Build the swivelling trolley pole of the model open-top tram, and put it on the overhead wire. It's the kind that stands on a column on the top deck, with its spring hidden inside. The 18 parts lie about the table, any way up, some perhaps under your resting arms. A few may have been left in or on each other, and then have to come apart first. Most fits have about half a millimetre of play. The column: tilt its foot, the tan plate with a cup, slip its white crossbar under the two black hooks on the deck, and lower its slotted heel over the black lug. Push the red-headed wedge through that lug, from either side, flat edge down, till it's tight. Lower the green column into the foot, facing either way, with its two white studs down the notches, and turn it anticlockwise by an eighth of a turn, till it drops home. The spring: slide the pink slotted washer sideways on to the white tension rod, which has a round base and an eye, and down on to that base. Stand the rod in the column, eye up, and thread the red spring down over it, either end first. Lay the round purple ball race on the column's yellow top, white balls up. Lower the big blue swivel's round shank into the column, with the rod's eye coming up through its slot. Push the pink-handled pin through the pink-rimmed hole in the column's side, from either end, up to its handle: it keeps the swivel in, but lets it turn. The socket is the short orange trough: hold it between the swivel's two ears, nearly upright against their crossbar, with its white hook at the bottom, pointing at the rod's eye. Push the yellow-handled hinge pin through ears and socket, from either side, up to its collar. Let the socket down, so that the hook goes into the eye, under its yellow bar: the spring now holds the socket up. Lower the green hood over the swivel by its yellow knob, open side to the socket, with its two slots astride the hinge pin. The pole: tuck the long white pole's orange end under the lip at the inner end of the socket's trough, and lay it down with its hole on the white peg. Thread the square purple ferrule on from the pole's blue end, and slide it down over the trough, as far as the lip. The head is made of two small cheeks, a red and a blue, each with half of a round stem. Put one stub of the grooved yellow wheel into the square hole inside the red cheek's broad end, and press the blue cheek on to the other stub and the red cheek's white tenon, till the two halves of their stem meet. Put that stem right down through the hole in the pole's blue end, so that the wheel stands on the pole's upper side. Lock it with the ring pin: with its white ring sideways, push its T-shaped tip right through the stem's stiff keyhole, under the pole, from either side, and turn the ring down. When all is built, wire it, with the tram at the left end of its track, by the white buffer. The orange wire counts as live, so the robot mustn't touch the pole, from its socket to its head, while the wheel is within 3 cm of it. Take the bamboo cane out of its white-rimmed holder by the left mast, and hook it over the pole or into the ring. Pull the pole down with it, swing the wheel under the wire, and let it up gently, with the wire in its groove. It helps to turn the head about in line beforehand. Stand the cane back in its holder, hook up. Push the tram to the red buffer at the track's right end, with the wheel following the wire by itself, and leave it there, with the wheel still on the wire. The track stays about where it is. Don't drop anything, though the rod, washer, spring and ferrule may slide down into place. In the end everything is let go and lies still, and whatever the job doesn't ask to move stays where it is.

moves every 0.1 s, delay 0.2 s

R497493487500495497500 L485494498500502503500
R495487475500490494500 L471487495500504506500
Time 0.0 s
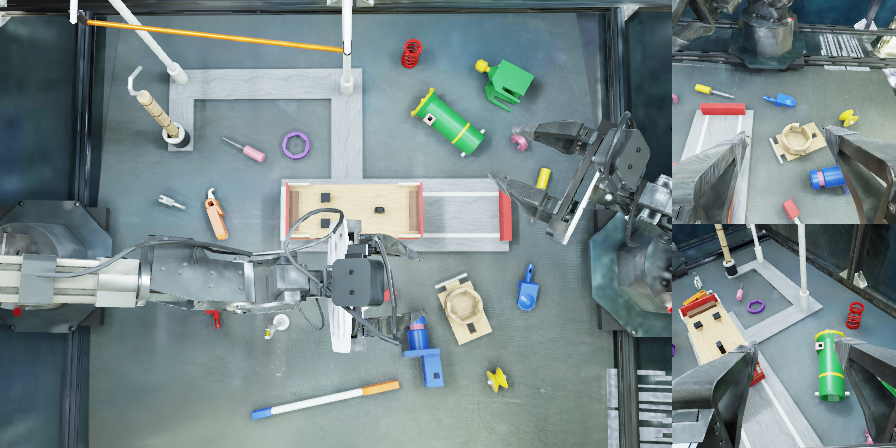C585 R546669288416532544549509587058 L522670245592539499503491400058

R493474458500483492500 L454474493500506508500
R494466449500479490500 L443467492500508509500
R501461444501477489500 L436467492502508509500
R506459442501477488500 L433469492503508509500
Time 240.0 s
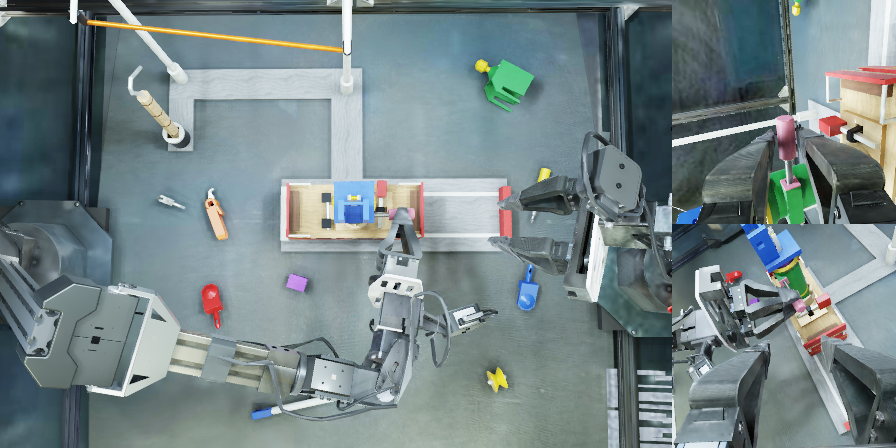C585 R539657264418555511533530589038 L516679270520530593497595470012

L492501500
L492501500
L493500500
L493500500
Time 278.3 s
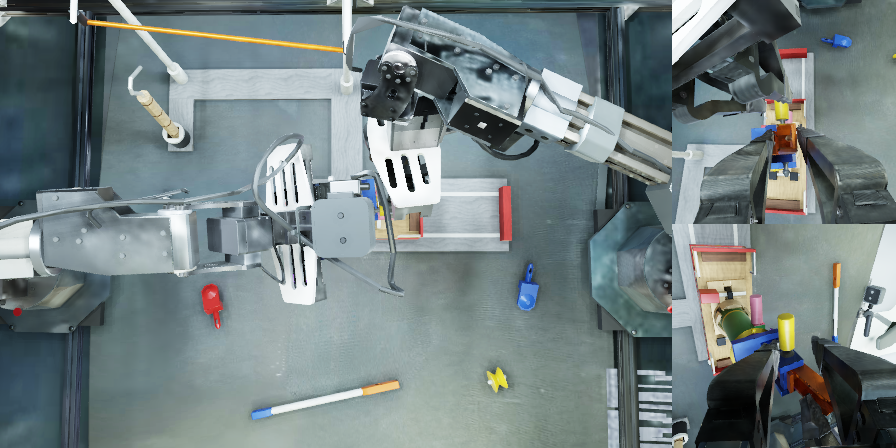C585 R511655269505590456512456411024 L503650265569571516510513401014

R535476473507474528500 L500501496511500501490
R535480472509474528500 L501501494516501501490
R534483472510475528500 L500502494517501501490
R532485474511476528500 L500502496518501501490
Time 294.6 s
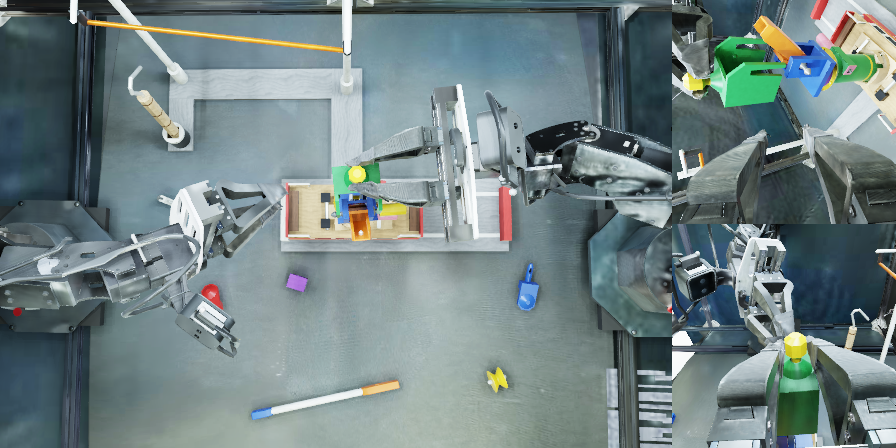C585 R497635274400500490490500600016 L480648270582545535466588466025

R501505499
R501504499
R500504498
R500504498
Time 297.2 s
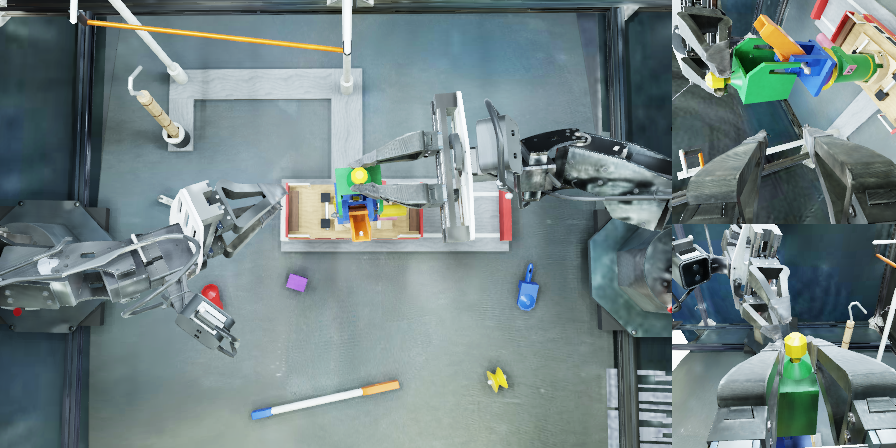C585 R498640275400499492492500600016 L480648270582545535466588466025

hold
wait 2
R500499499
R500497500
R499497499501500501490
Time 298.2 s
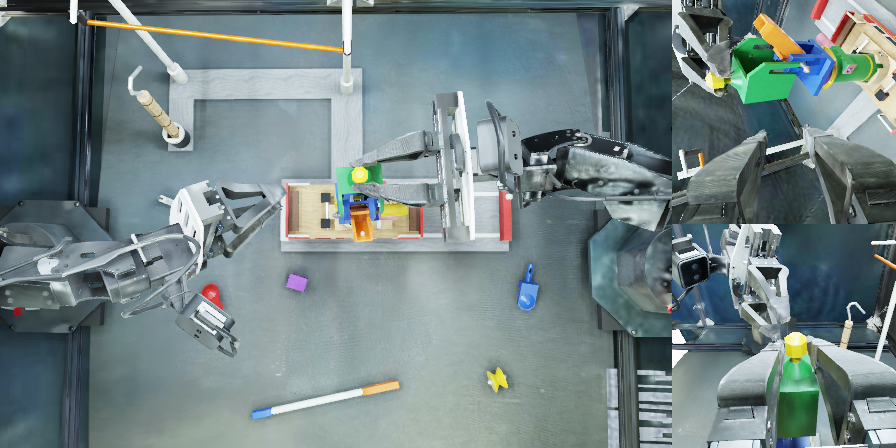C585 R498640275400499493493499600016 L480648270582545535466588466025

R500498493
R500499494
R500499496
R499498496
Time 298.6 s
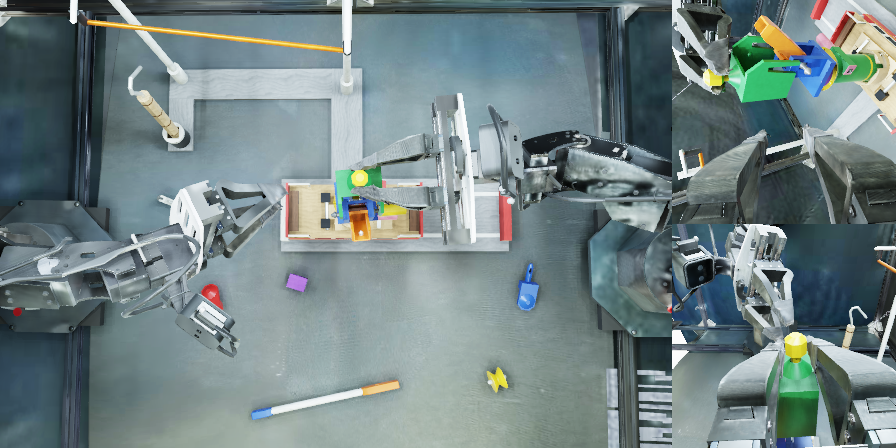C585 R498639274400497491492497600016 L480648270582545535466588466025

R500499497
R500499496
R500499498
hold
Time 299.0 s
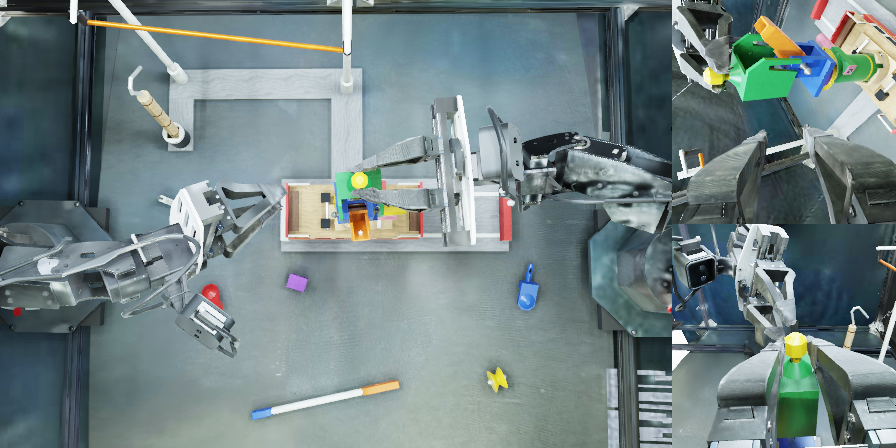C585 R498639274400497491491497600016 L480648270582545535466588466025

hold
hold
R499500500501500501490
R499500501
R498501501
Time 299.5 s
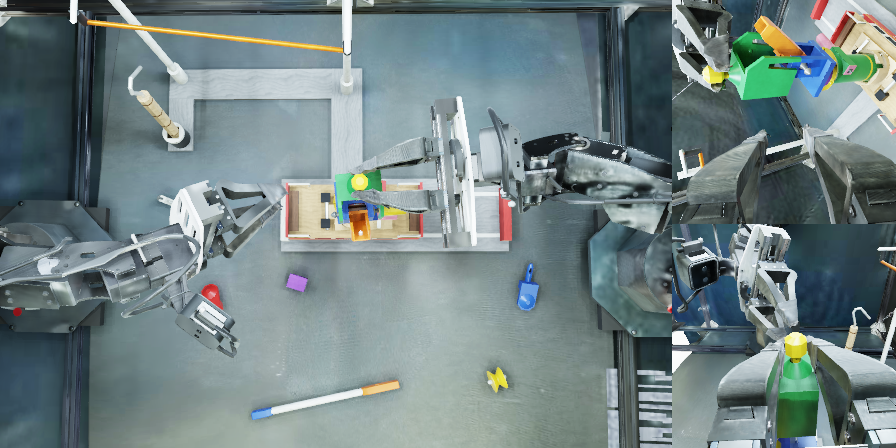C585 R498639273400497491491497600016 L480648270582545535466588466025

R498502502
R499501501
R499501501
R499502502
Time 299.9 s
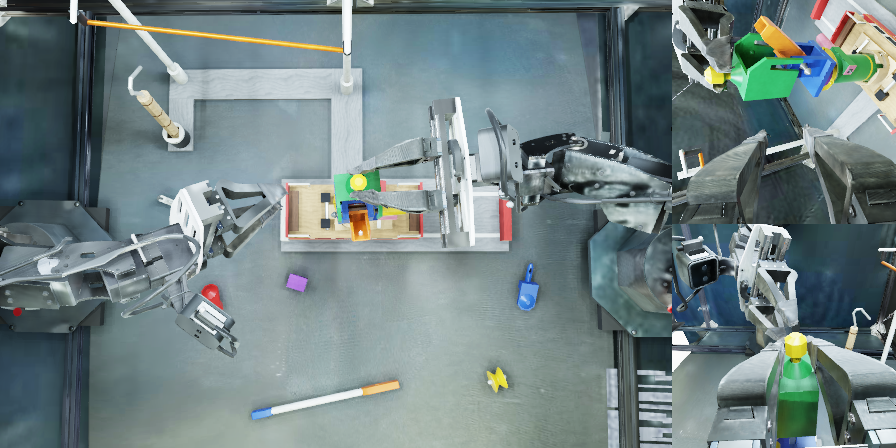C585 R498640273401496490491497600016 L480648270582545535466588466025

R500503501
R500505501
R500505502
R500506501
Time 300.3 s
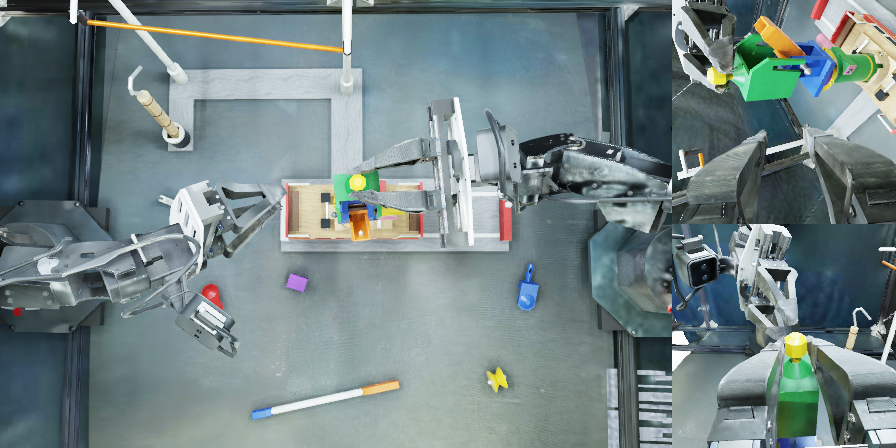C585 R498640273401496490490497599016 L480648270582545535466588466025

R500506502
R500506502
R500506502
R500507502
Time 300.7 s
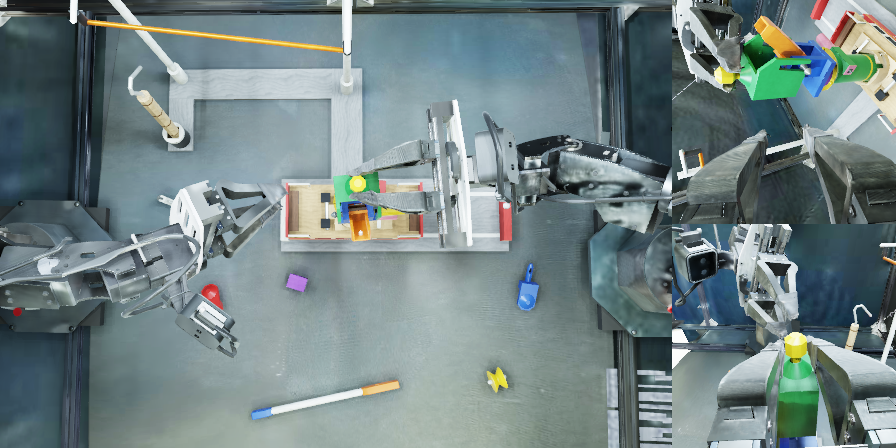C585 R498642273401496490490497599016 L480648270582545535466588466025

R500507502
R500506502
R500506501
R500504502
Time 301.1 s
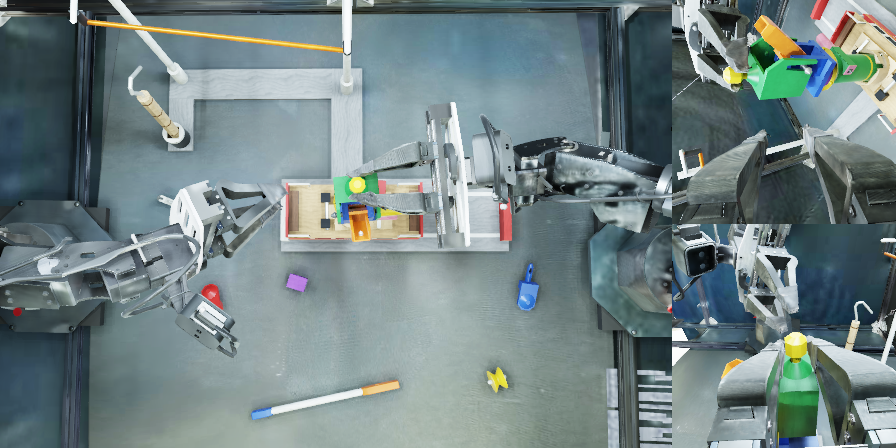C585 R498644273401496490490497599016 L480648270582545535466588466025

R500502501
hold
hold
hold
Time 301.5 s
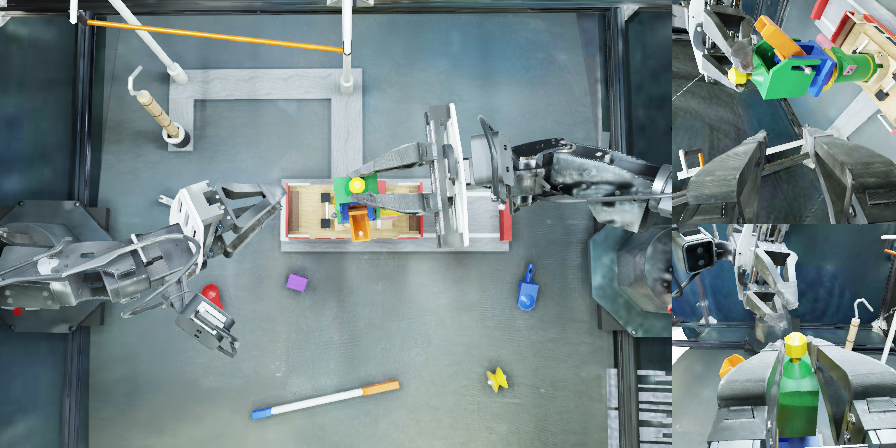C585 R497645273401496490490497599016 L480648270582545535466588466025

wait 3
R500502501
R500504501
R500506501
R500506501
R500506501
R500506501
R500506501
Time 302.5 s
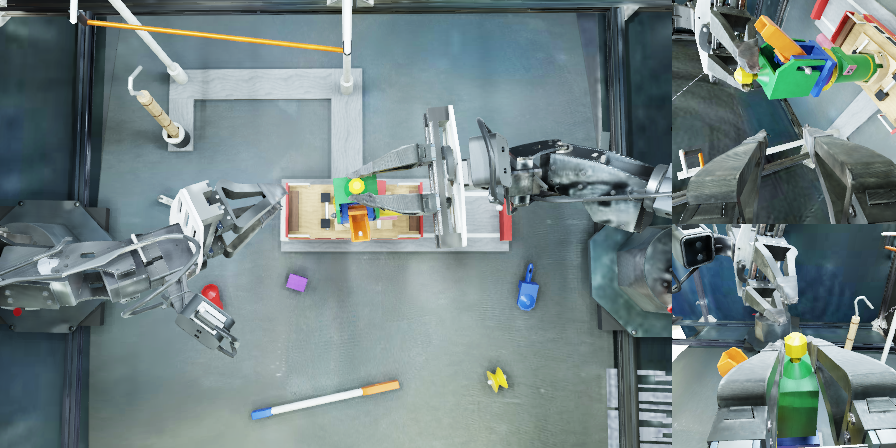C585 R497647273401496490490496599016 L480648270582545535466588466025

R501506501
R501506501
R501506501
R500507502
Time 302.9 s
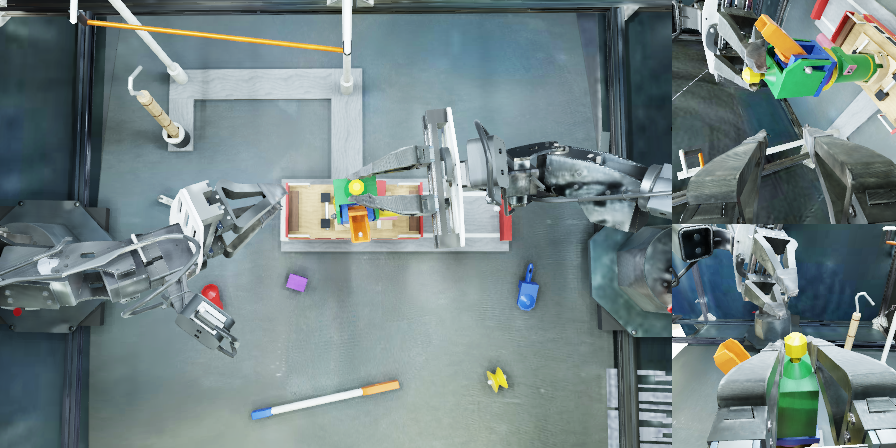C585 R497649273401496490490497599016 L480648270582545535466588466025

R500510502
R501512502
R500500500500500500490
R500500500
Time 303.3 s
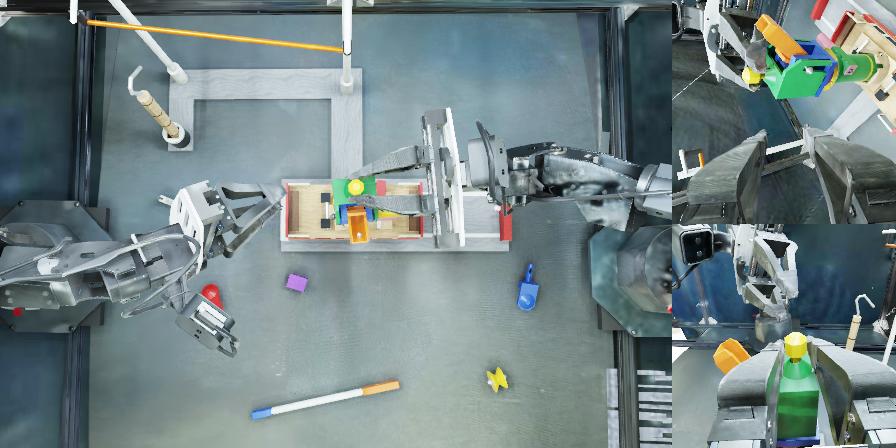C585 R497649273401493490490497599016 L480648270582545535466588466025

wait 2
R500502500
R500503500502501498490
R500503499503501497490
R500504498504500497490
R499504498503500498490
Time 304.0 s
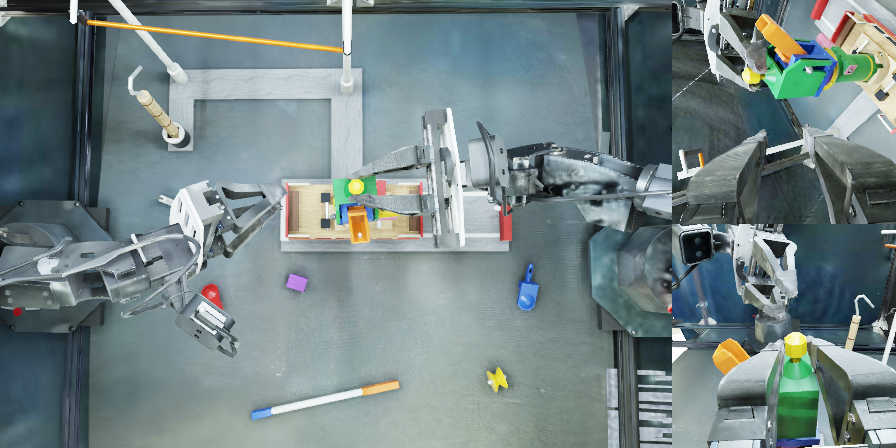C585 R497649274401494491491497600016 L480648270582545535466588466025

R499504498
R499504499
R499504499
R499504499
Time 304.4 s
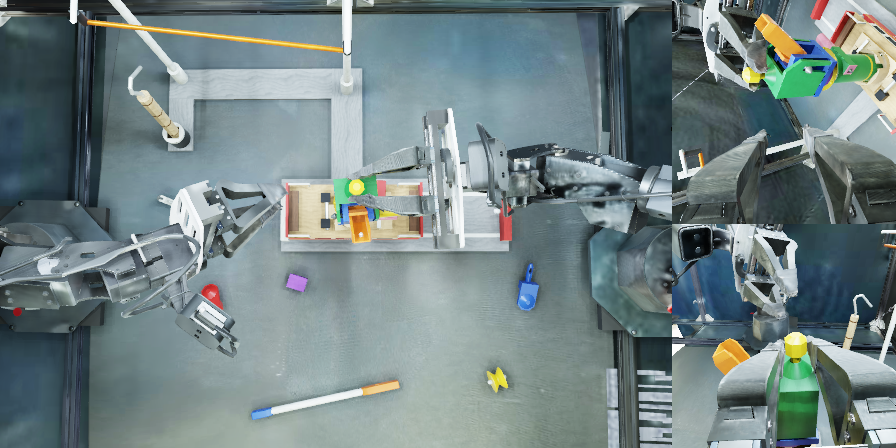C585 R497649273401495491491495600016 L480648270582545535466588466025

R499504499
R499504499
R499504499
R500503500
R500501501500500500490
R500500501500500500514
R500502501500501499512
R500502501500501499510
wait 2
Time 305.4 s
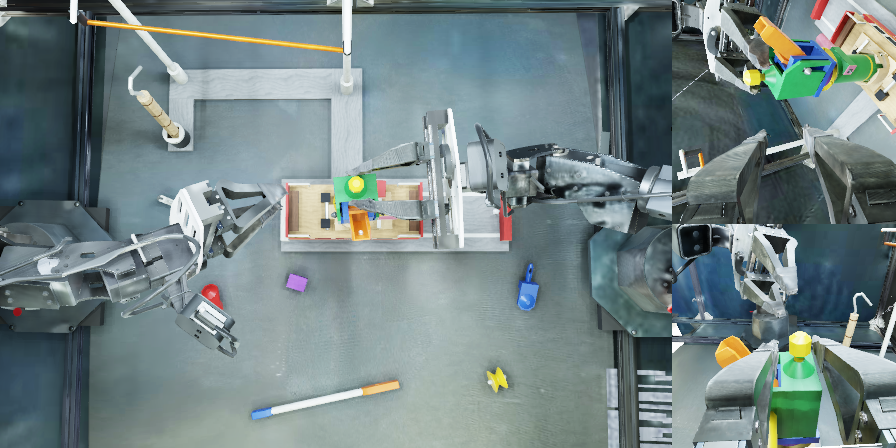C585 R497649274400496492492495600026 L480648270582545535466588466025

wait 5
R500498499
hold
hold
R507500500 L503511488504505506500
R513499501 L506520476508510511500
R521500504 L510532459513518516500
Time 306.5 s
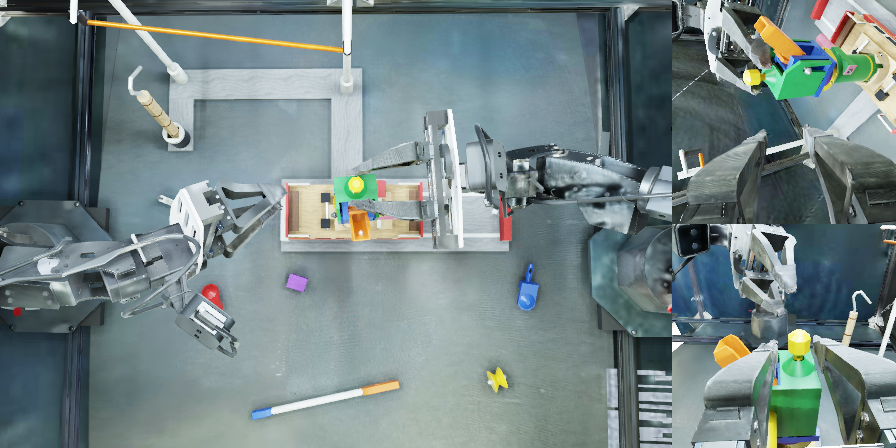C585 R498650273400496492492495600026 L481649270582546535465588467025

R526501506 L511537449516522519500
R537504499498502493500 L509541444519525521500
R545510490496504484500 L508542442520527521500
R544516480499504480500 L506542442520528520500
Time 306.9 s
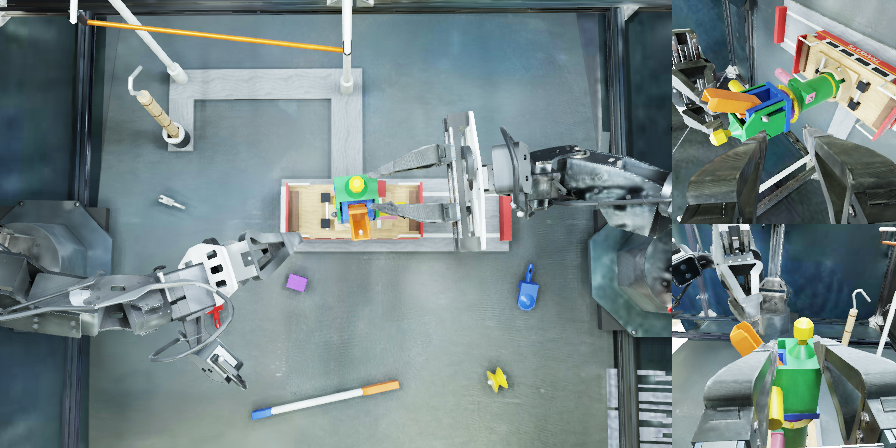C585 R503650273401496491491494599026 L483658259579555528446583487025

R538521475503502480500 L504541442520528518500
R522518482503500487500 L502541441520529517500
R509511493502500494500 L500541440520531517500
R502507501500501497500 L499540441520531516505
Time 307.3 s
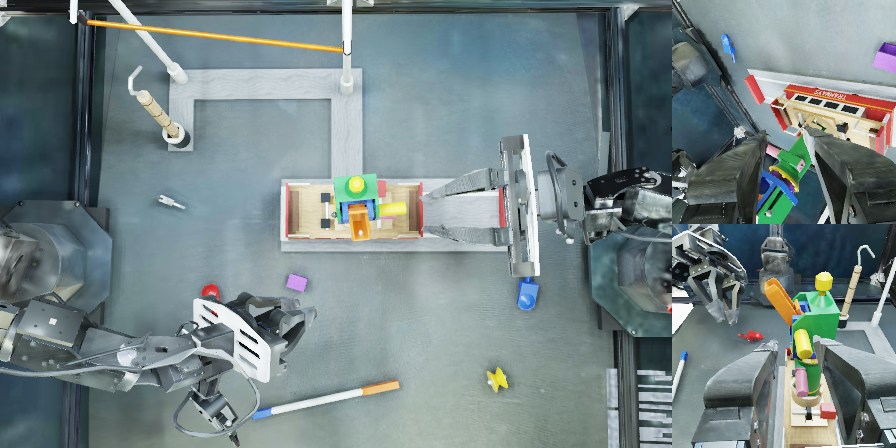C585 R519653266402516494493498600026 L485675236569570516429562534025

R500505502 L498540442520532514505
R500504502 L497540443520532513500
R499503502 L496539445520533512500
R499503502 L499536456522532512500
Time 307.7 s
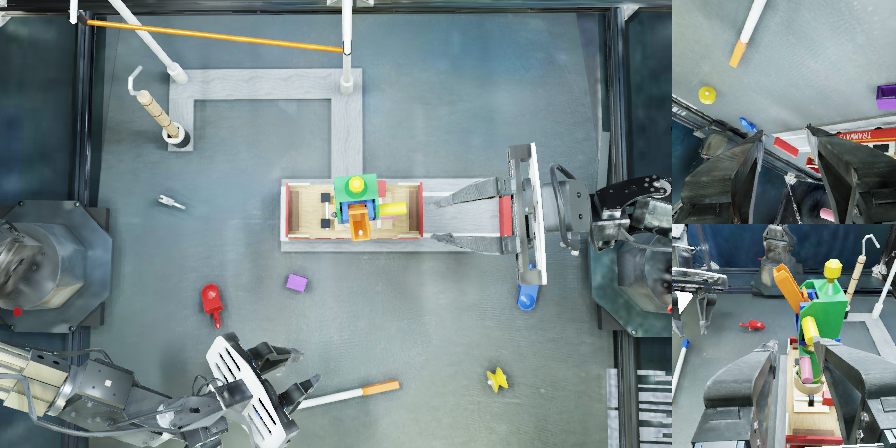C585 R521655265402519494493496600026 L485689216560580510442535574029

R499503502 L502534466523531511500
R500502502 L507529484516519508500
R500500501 L511525495509510504500
L508513500504503501500
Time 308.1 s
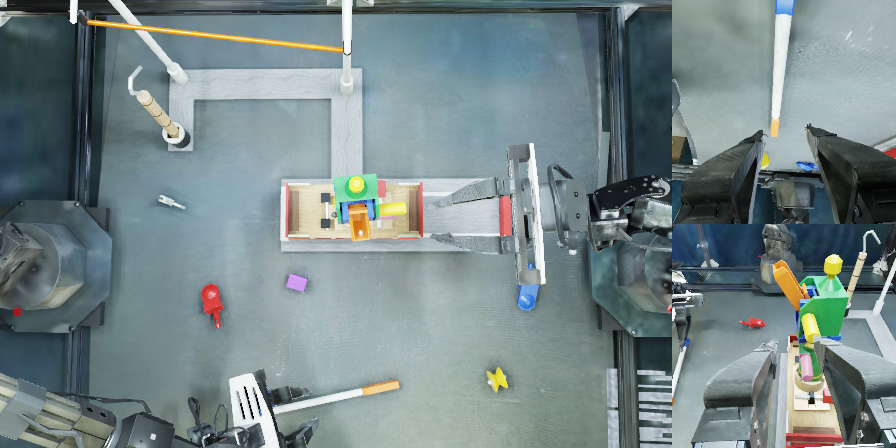C585 R521656265402520494493497600026 L486703201551585510472505596029

L505504502
L503498503
L502497503
L501497503
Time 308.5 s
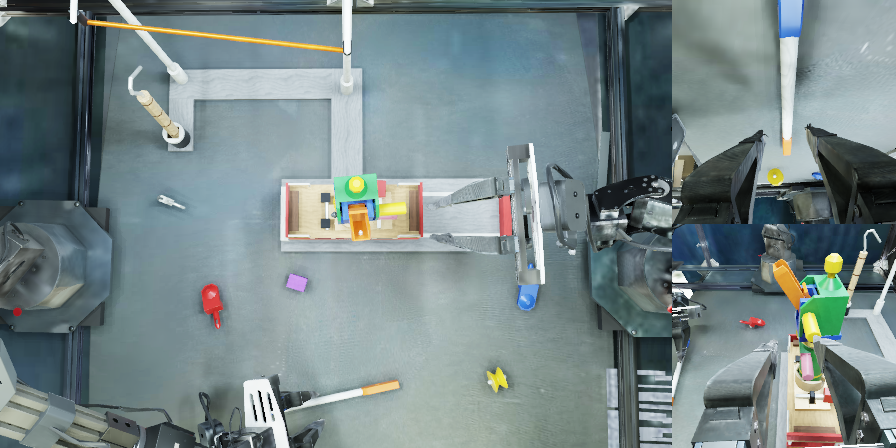C585 R521656265402521494493497600026 L488708200549586512478499597029

L501497503
L501497503
L501498503
L501498502
L500498500
L500498500
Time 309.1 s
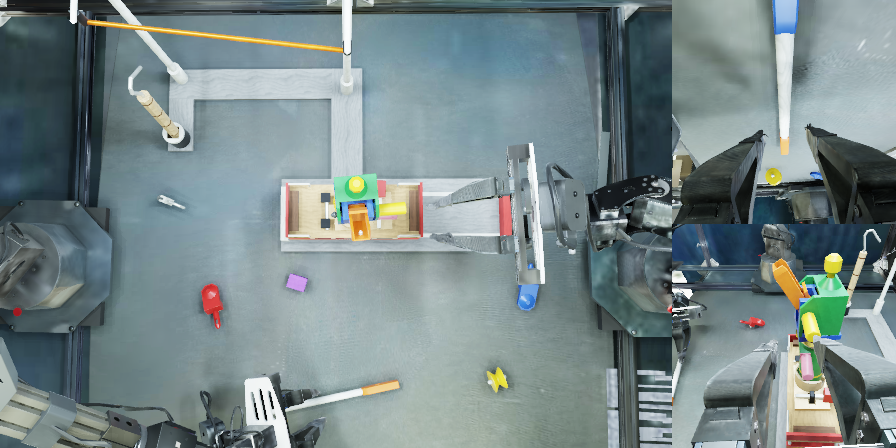C585 R521656265402521494493497600026 L488708201549586513477499597029

L500498499
L500498499
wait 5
L501504500
L503507500500501500500
L505510500500502499500
L507514502
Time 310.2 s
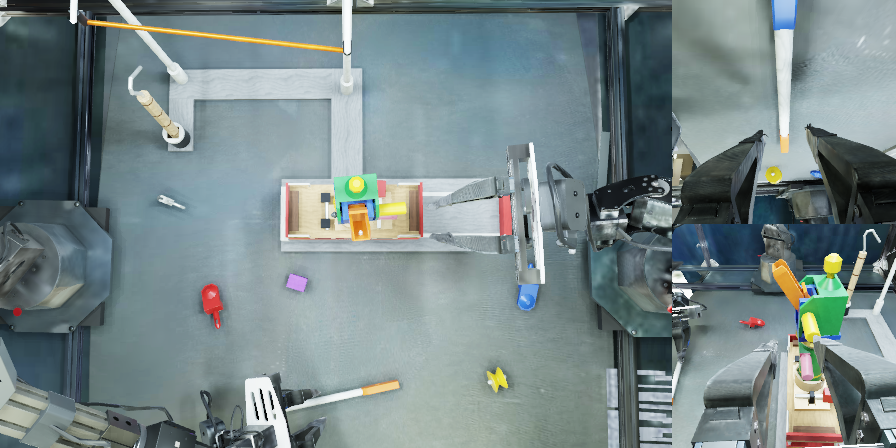C585 R521656265402521494493497600026 L488708201550586512478499598029

L504513503
L503514504
L503514503
L503513503
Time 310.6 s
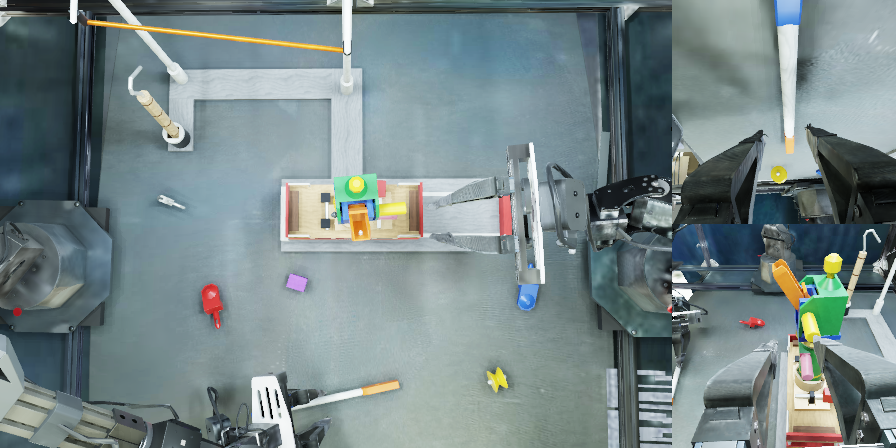C585 R521656265402521494493497600026 L490709200551585511480500598029

L504512503
L505512503
L505511503
L503510502
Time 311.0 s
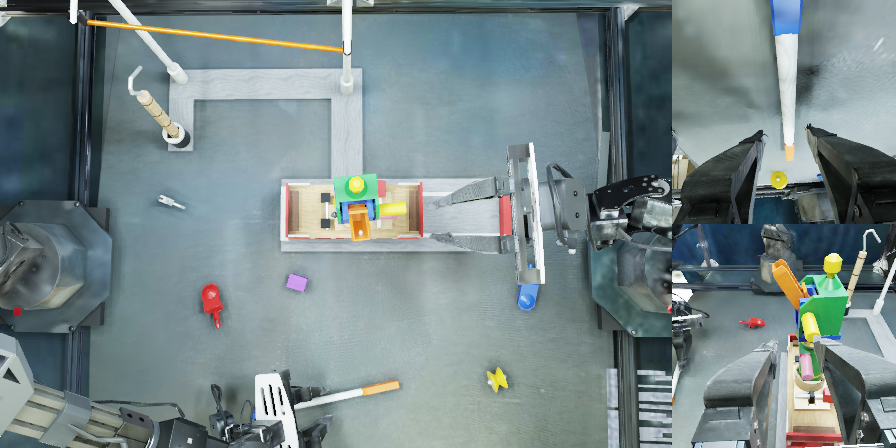C585 R521656265402521494493497600026 L491712201551585511481499598029

L502507501
L501506501
L501505501
L501506502
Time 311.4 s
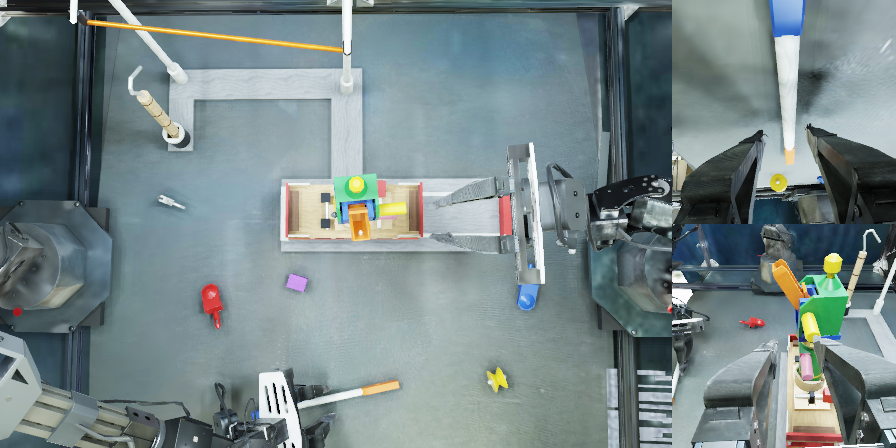C585 R521656265402521494493497600026 L492713201551585511480499598029

L501504502
L500503501
hold
hold
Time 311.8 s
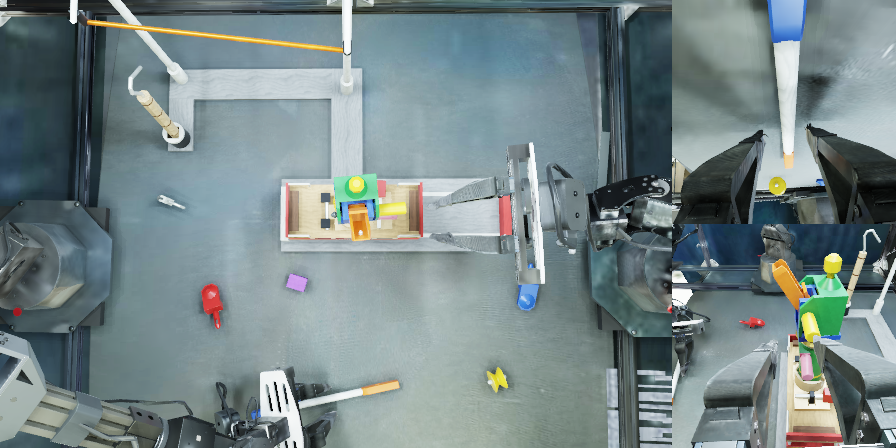C585 R521656265402521494493497600026 L492714201550586511480499598029

hold
hold
L500499499500500500471
L500499499500500500471
L500500500501500500483
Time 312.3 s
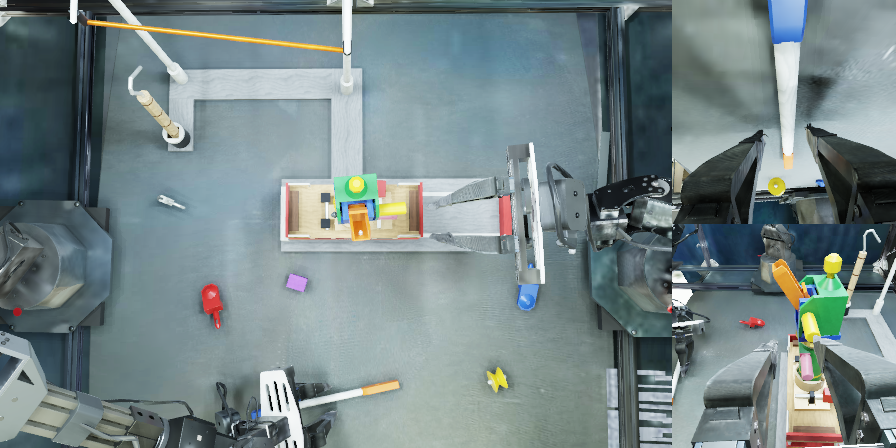C585 R521656265402521494493497600026 L492715201550586511479499598023

L500500501501500500491
L500500500500500500491
L500500499500500500491
hold
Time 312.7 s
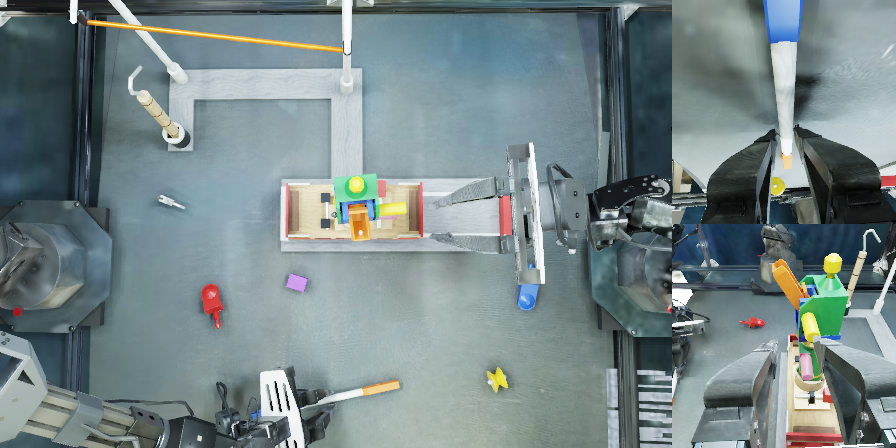C585 R521656265402521494493497600026 L492715202550586512479499598009

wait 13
L499493500
L500486500
L500476499
L501467499
L502458500490489496492
L504450502480477494492
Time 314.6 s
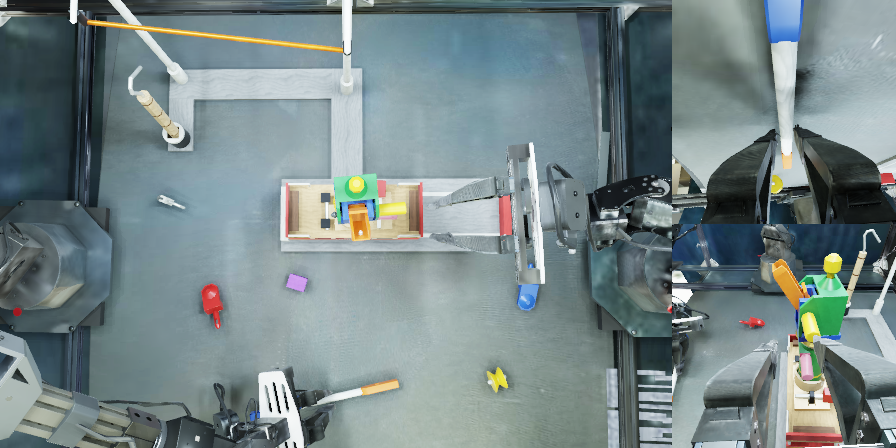C585 R521656265402521494493497600026 L492711202549586513479497598009

L507447508475470493492
L509446514474468492492
L511448522474466493491
L511447524474466492492
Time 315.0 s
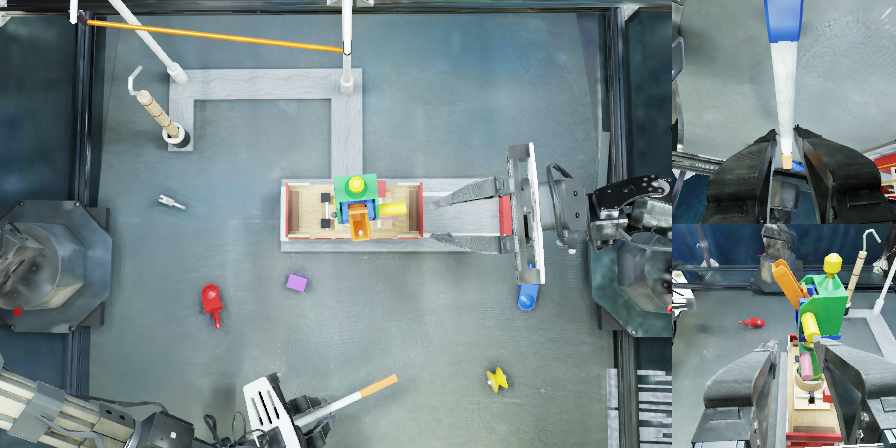C585 R521656265402521494493497600026 L492697202551585508454519587009

L511448527474466492492
L511449527474467492492
L511449528473468492491
L511450528472468491492
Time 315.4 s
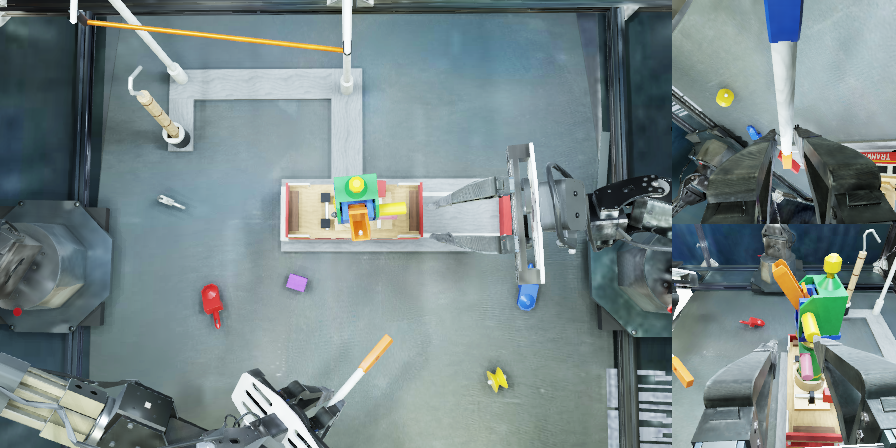C585 R521656265402521494493497600026 L495681210556583505427546551009

L511450529472468491492
L510451529472469491492
L509451528471470491492
L508451529471470490492
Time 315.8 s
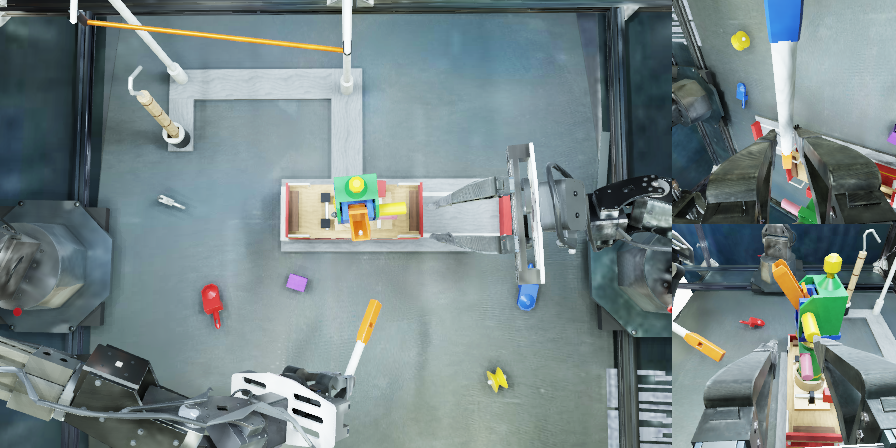C585 R521656265402521494493497600026 L498667219562579502421562502009

L508451529470470490492
L508451529470470490492
L507452529470471490492
L506452530469472489492
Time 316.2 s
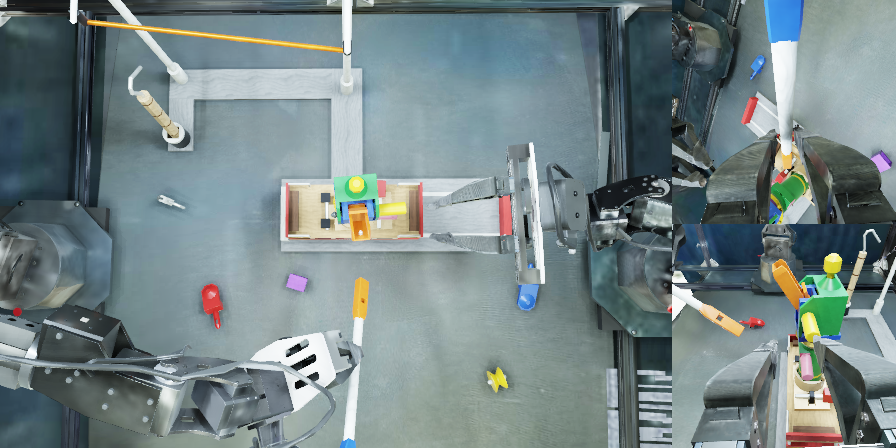C585 R521656265402521494493497600026 L500654227568573500434562458009

L505452531469473488492
L504452532469473488492
L504450535470473487491
L503449537470473487492
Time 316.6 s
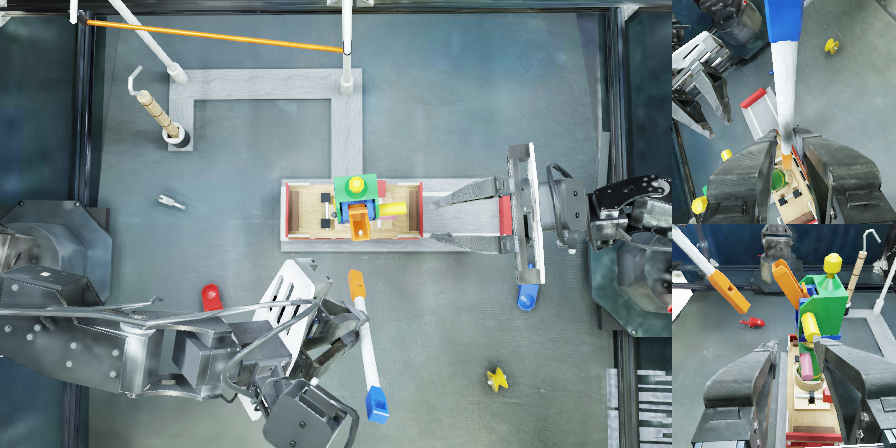C585 R521656265402521494493497600026 L502638237576565500466540415009

L501450547477475487492
L498452555484476488492
L498471544494484492492
L498490528501492496492
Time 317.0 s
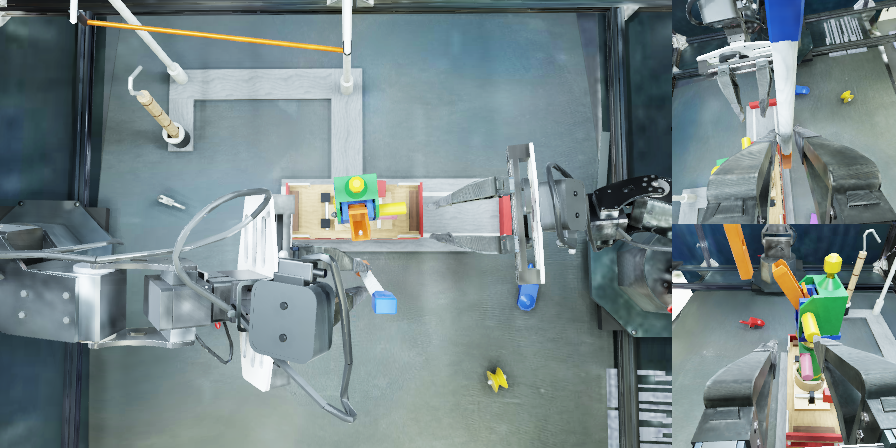C585 R521656265402521494493497600026 L503623250583555507501511401009

L500502512503498499491
L500506506
L500505504
L500502504
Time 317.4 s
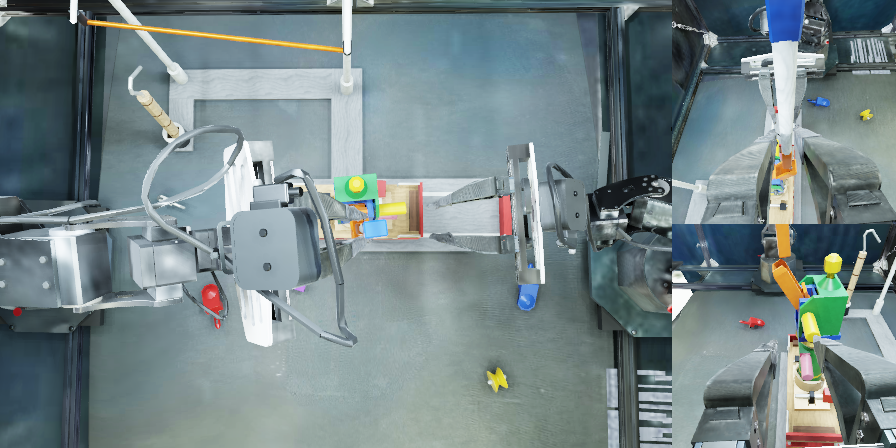C585 R521656265402521494493497600026 L503620259584552514512508401009

L499499504
L500499504
L499499504
L500500504
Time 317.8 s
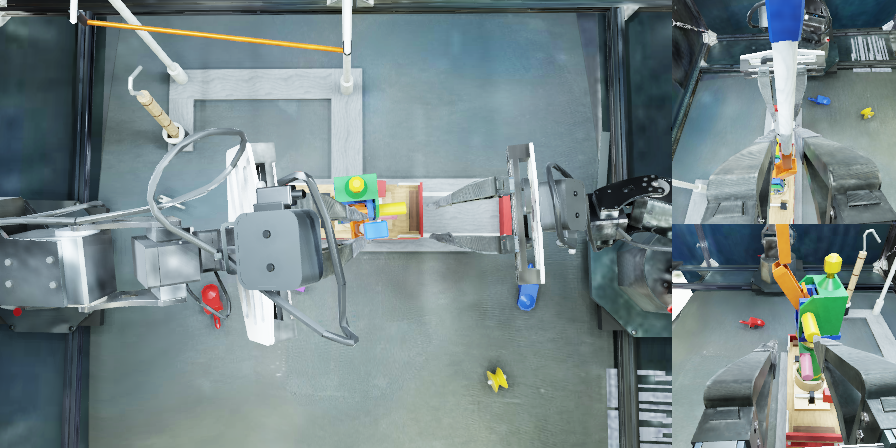C585 R521656265402521494493497600026 L503621259584552514512509401009

L500499503
hold
hold
hold
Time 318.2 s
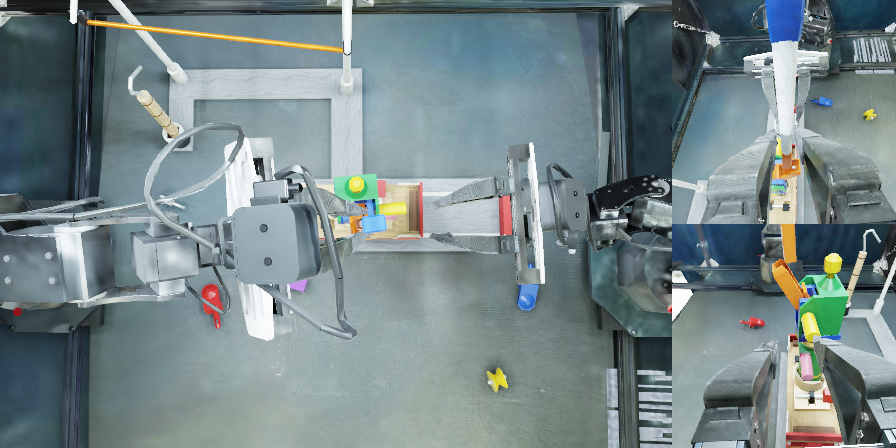C585 R521656265402521494493497600026 L503620260584551515512509401009

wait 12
L499498501
L499499502499502500491
L498498504
L498498506498502500491
L499501504
